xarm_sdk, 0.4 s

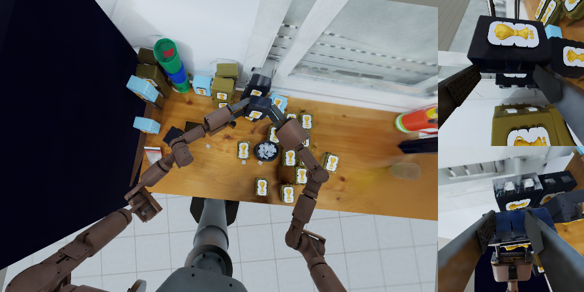R 672 -111 222, 70 70 -17, -23 -1 -97, 42. L 656 12 222, 70 -70 -14, -19 1 -98, 82. Camera 416 57 946, 7 2 -100, 24 -97 -1
right.set_servo_cartesian([672.0, -111.5, 222.0, -100.0, 9.1, -46.6])
right.set_gripper_position(433)
left.set_servo_cartesian([655.9, 12.3, 222.3, -98.3, -7.6, -134.0])
left.set_gripper_position(850)

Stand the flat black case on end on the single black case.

right.set_servo_cartesian([697.4, -108.7, 206.1, -98.1, 7.2, -47.7])
right.set_gripper_position(436)
left.set_servo_cartesian([680.7, 11.9, 204.9, -96.5, -5.3, -131.7])
